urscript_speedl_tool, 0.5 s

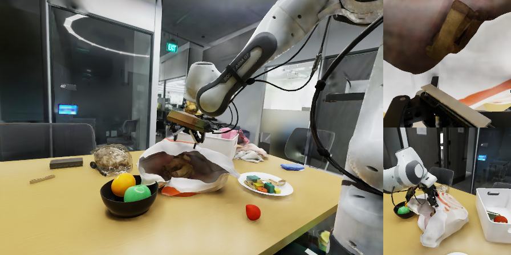R -16 174 724, -13 91 40, -94 -24 24, 88. Camera 339, 1 13 99, 100 -8 0

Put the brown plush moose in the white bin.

speedl(in_tool([-0.091, -0.007, 0.100, -0.06, 0.66, 0.05]), a=5)
rq_move(0)
